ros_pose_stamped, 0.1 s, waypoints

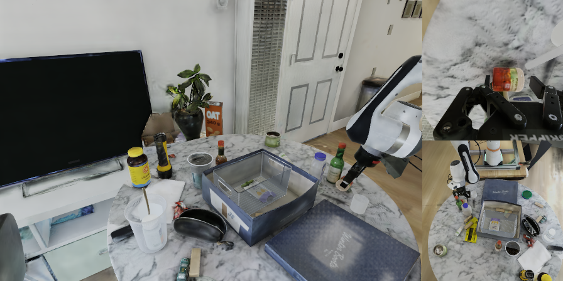R 400 -264 38, 27 0 -96, 4 100 1, 72. Camera 252 595 587, 65 -61 -45, -69 -72 -2
pose: {position: {x: 0.4003, y: -0.2644, z: 0.0380}, orientation: {x: 0.020, y: 0.990, z: 0.001, w: 0.137}}
gripper: {position: 0.0717}

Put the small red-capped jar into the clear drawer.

pose: {position: {x: 0.4073, y: -0.2679, z: 0.0243}, orientation: {x: 0.013, y: 0.991, z: -0.003, w: 0.136}}
gripper: {position: 0.0722}
